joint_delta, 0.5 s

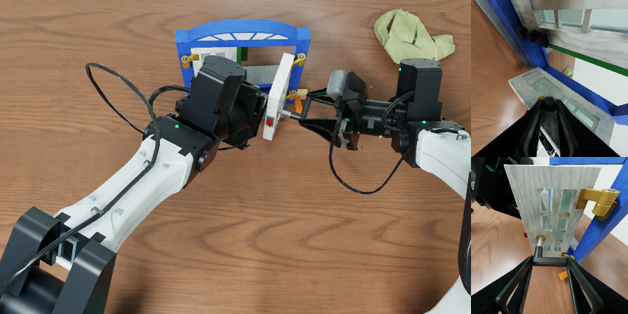R joints 2 108 56 6 -62 -44, 401 -92 136, 31 89 -34, 95 -32 3, 47. L joints -30 99 64 -6 11 -99, 404 -4 156, 56 -51 -65, 66 -19 72, 19. Camera 34 36 901, 34 0 -94, 0 -100 0

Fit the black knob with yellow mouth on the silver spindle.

R514500491541514540456 L500500500500501500481
